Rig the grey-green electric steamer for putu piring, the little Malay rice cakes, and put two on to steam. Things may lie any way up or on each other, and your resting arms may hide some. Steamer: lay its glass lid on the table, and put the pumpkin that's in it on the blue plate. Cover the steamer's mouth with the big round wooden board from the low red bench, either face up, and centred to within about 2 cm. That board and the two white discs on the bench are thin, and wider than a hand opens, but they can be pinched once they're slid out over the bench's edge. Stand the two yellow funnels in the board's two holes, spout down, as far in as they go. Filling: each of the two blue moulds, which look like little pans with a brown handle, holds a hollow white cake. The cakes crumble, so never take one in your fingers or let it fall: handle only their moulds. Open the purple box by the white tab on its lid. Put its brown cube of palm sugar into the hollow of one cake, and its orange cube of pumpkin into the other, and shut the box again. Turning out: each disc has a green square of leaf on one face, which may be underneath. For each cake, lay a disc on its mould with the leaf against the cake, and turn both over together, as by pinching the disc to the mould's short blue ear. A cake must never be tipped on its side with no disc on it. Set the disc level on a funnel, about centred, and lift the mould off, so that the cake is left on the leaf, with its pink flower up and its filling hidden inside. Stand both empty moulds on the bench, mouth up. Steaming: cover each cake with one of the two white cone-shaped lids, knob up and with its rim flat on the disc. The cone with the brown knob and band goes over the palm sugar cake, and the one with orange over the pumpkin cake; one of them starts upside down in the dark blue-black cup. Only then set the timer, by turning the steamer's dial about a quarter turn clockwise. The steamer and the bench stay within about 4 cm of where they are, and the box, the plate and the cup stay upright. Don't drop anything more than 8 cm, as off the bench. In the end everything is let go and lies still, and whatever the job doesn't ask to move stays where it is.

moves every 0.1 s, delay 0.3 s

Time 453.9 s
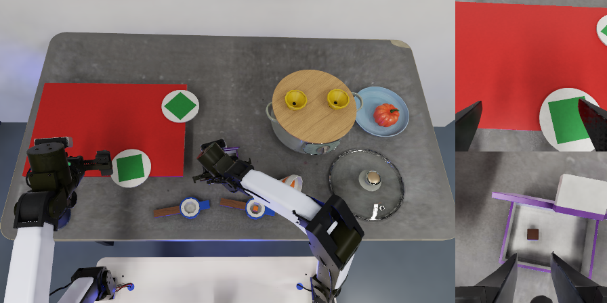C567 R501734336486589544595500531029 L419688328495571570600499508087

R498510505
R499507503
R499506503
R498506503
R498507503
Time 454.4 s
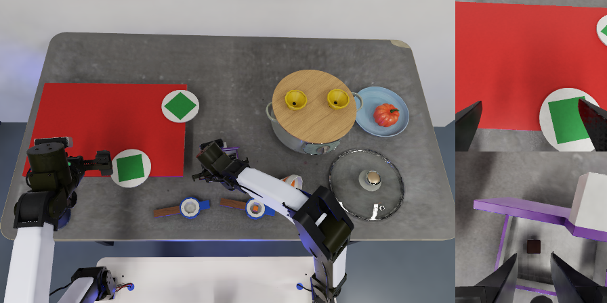C567 R500740339486589543595500531029 L419688328495571570600499508087

R498507504
R499505503
R500502502500500501478
R500500500500500500478
R500500500500500500490
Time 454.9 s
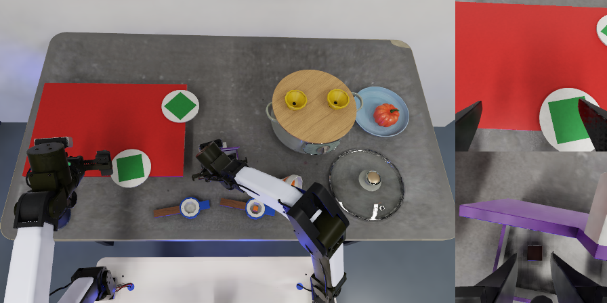C567 R499743340486589543595500531029 L419688328495571570600499508087

R500501499500500500495
R500500499500500500495
R500500499500500500495
hold
hold
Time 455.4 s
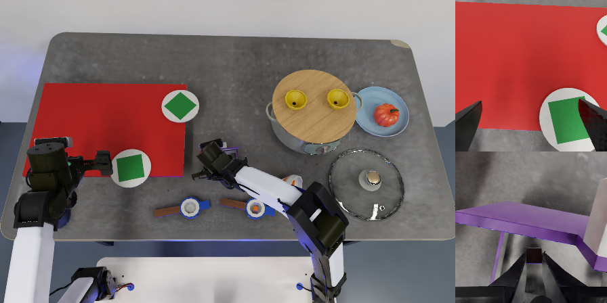C567 R499743340485589544595501531013 L419688328495571570600499508087

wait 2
R502487493
R504474486
R500470479500498500490
R496475475500497499490
R491483472499496498490
R487487471499495498490
R484490472500494499490
R483490473500494500490
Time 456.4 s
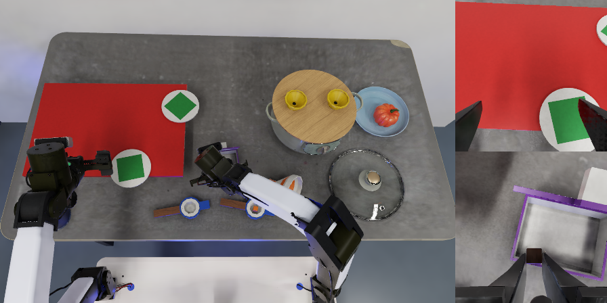C567 R497731331482589543593501537013 L419688328495571570600499508087

R483492473500495500490
R484494473500495499490
R490496484
R492497487501498500490
R492497487501498500490
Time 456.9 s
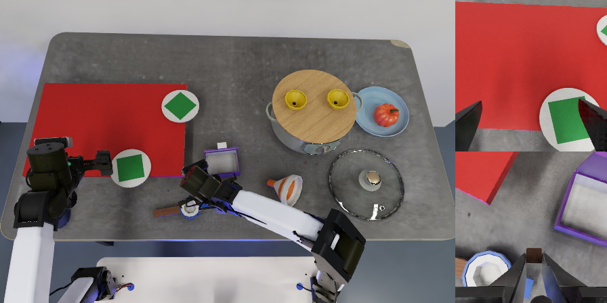C567 R488727316478589540588501547013 L419688328495571570600499508087

R490498485500497500490
R493499489
R495499492500499500490
R496499493
R496499494501499500490
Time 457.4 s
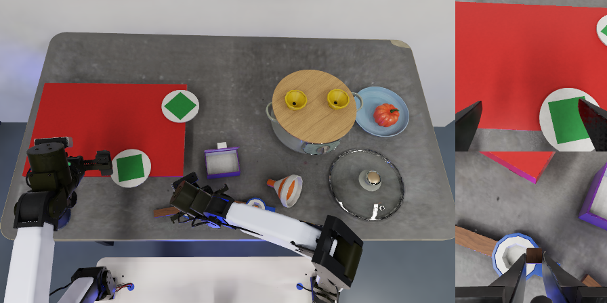C567 R484727309476589539585501552013 L419688328495571570600499508087

R497499495
R496499495501499500490
R496500495
R497500496
hold
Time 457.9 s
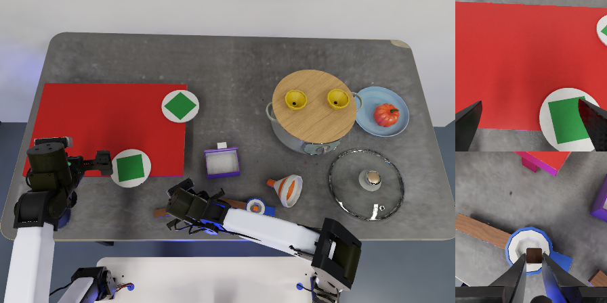C567 R482727305474589538584501555013 L419688328495571570600499508087

hold
hold
hold
hold
hold
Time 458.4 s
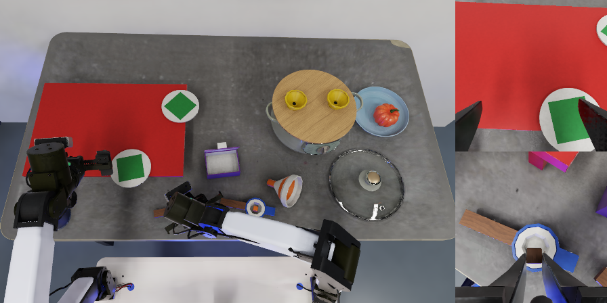C567 R481727304474589538584501555013 L419688328495571570600499508087

hold
R500508501
R500517501
R501521501
R500517502
R499513502
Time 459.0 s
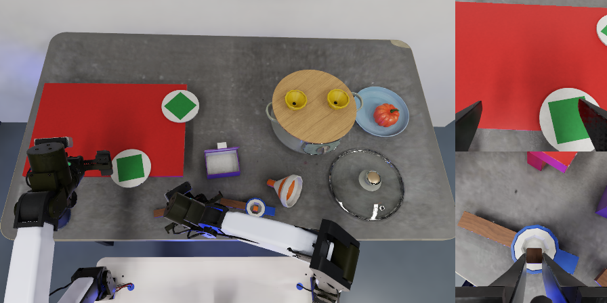C567 R481729304475589539584500554013 L419688328495571570600499508087

R500511501
R500509501
R500508501
R500508500
R500509499
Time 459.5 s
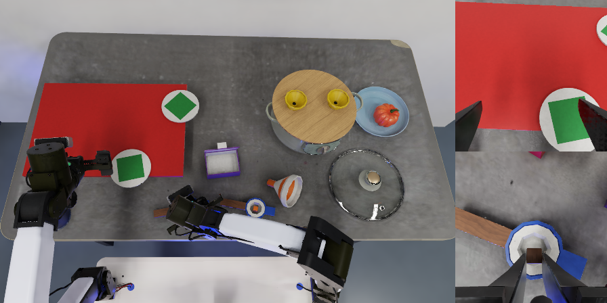C567 R481736305475589539584500554013 L419688328495571570600499508087

R500509500
R500506500
R500502500500499500514
R500501500500499500511
R500501500500499500507
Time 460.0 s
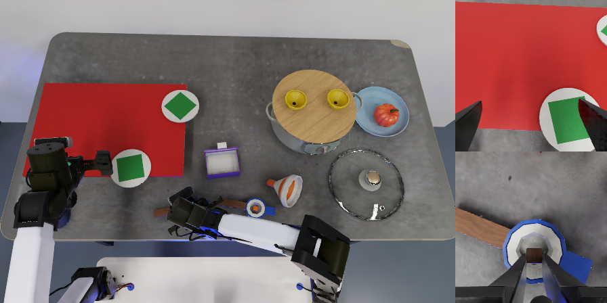C567 R481739305475589539584500554013 L419688328495571570600499508087

hold
hold
hold
hold
hold
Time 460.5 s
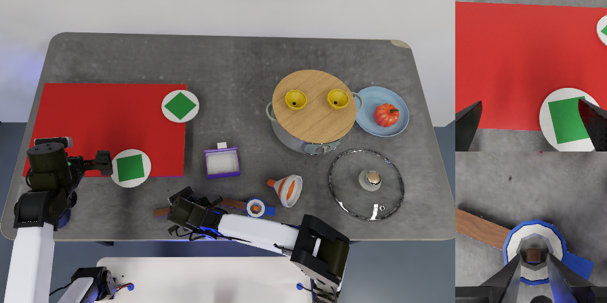C567 R481739305474588539584500554023 L419688328495571570600499508087

hold
hold
R502486502499500500523
R503471504499501500523
R508467513497504499513
R514474520495506498500
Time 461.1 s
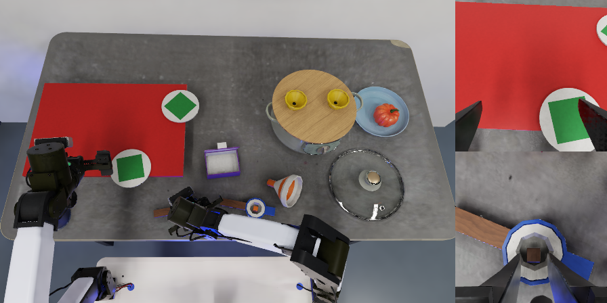C567 R482739305475589538584500555033 L419688328495571570600499508087

R520483524494508497500
R519484524494508498500
R517483524494508499500
R517483524493508498500
R518484523493507498500
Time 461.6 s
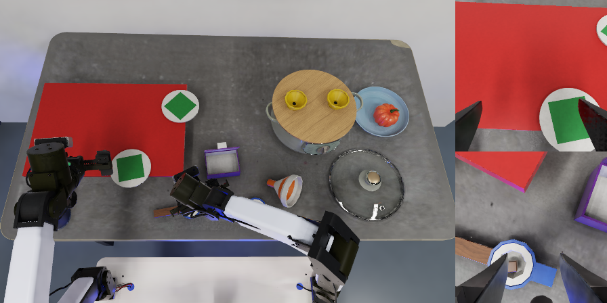C567 R486725315478591536589503545046 L419688328495571570600499508087

R518485522493507498500
R518484522493508498500
R517484522493508498500
R518485522493508498500
R518485522493508498500
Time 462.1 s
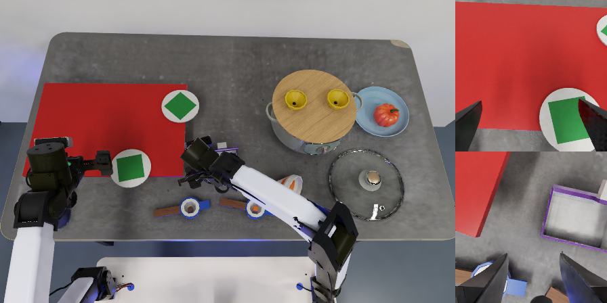C567 R493716329483594530594506533046 L419688328495571570600499508087

R518485522493508498500
R518485522493508498500
R517486519493507498500
R516488516493507498500
R510495506494504498500
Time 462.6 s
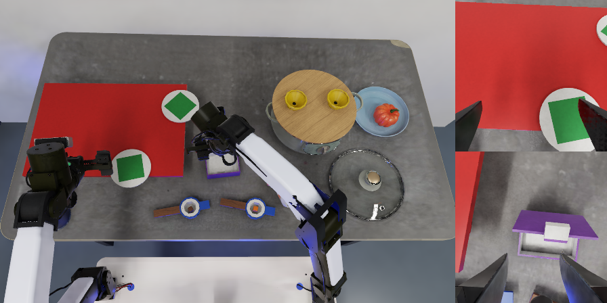C567 R500707342488596524598508519046 L419688328495571570600499508087

R506501497496501498500
R502502495
R500500497
R500500497
R500500498
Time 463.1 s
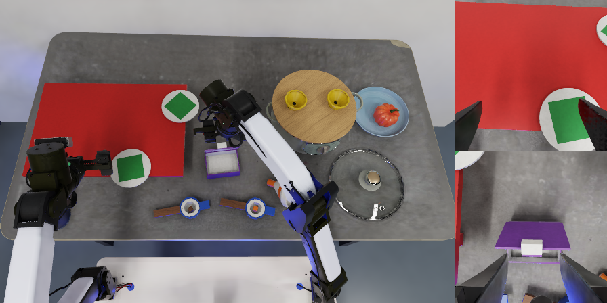C567 R504704347491598519599507513046 L419688328495571570600499508087

hold
hold
hold
hold
R499509500498500498500
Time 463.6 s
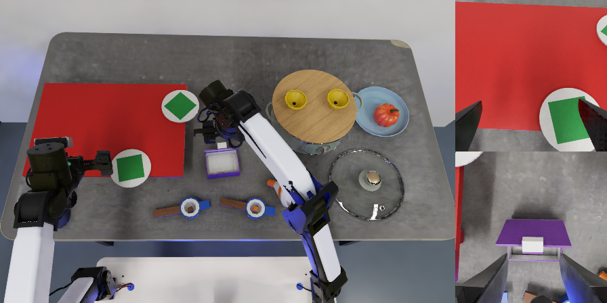C567 R504704347491598519599507513046 L419688328495571570600499508087

R499517500497500496500
R499522500496500495500
R500519500497500496500
R501515501498500496500
R501512502
R501508502
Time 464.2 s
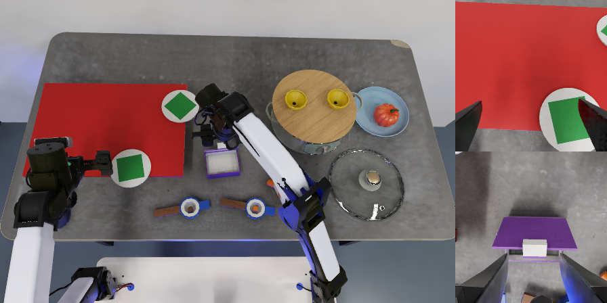C567 R503711346495599514599503514046 L419688328495571570600499508087

R501506502
R500506503
R500506503
R500506503
R500506503501501499500
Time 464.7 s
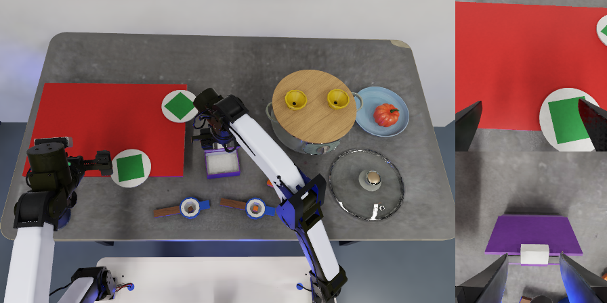C567 R503716346497599512599501514046 L419688328495571570600499508087

R500503503501501499470
R501501502501500499470
R501500502501500499483
R500500501501500500491
R500500501501500500491
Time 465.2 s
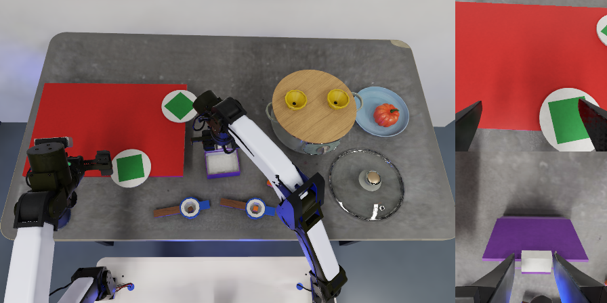C567 R503718346498599512599500514026 L419688328495571570600499508087

R500500502501500500491
hold
hold
hold
hold
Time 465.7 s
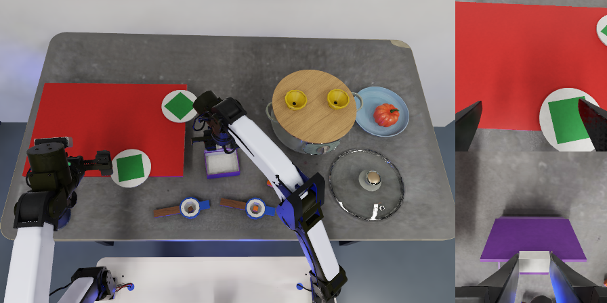C567 R503718346498599512599500514026 L419688328495571570600499508087

R501501498505500500490
R501502495510500501490
R501503492516500502490
R501504490518501502490
R501505491520501502490
R501506491520501502490
R501506491520501502490
R501507491520501503490
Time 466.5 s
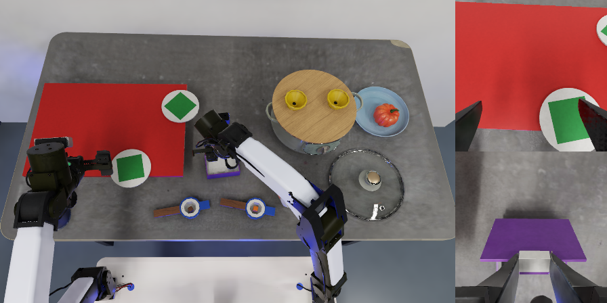C567 R504720342495593536599500514026 L419688328495571570600499508087

R501508492520501503490
R501508492520500503490
R501508493520500502490
R500509493520500502490
R500509494520500502490
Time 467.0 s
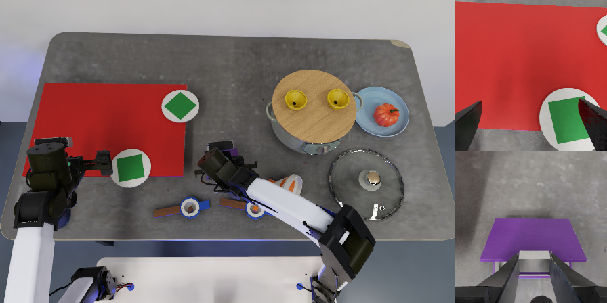C567 R505725336491576564599500514026 L419688328495571570600499508087

R501509495520500502490
R501510496520500502490
R500509496519500502490
R500505498513500501490
R500503499510499501490
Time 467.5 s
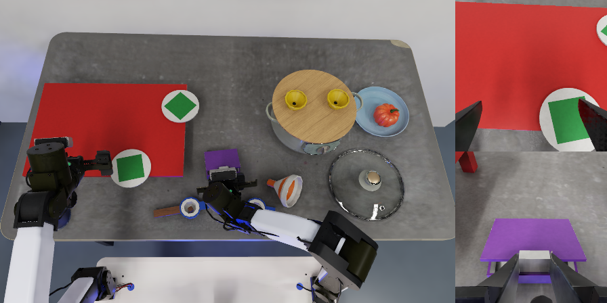C567 R505731333489551585599500513026 L419688328495571570600499508087

R501504499510499501490
R500504499511500501490
R500502499508500501490
R500502499507500501490
R500503499509499501490
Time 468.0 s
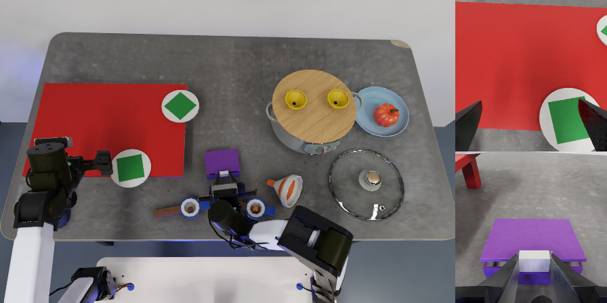C567 R505735332488533593599500513026 L419688328495571570600499508087

R500503499510499501490
R500500499506499500490
R500498500
R500498500
R500498500
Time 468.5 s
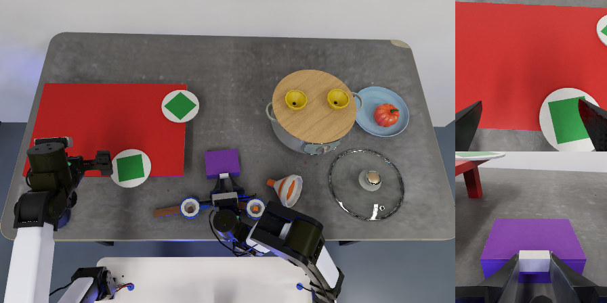C567 R505737331487522597599500513026 L419688328495571570600499508087

R500498500
R500498500
hold
hold
R500499500500500500521 L509502496500504501500
R500499500500500501521 L518505492500507501500
